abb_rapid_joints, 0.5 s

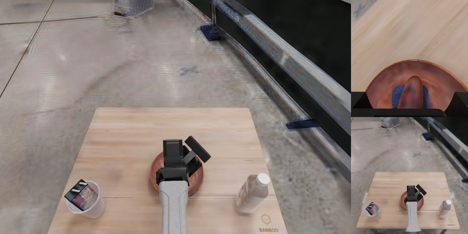R joints 0 131 109 -29 18 47, 572 -17 60, 60 -30 -74, -69 -66 -30, 38. Camera 235 0 741, 66 -1 -75, -2 -100 -1
MoveAbsJ [0.4,130.5,108.7,-29.3,17.6,46.6], vmax, fine, tool0;
g_MoveTo 38.1;

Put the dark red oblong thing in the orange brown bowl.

MoveAbsJ [0.5,130.0,108.7,-29.6,17.5,46.3], vmax, fine, tool0;
g_MoveTo 0.0;
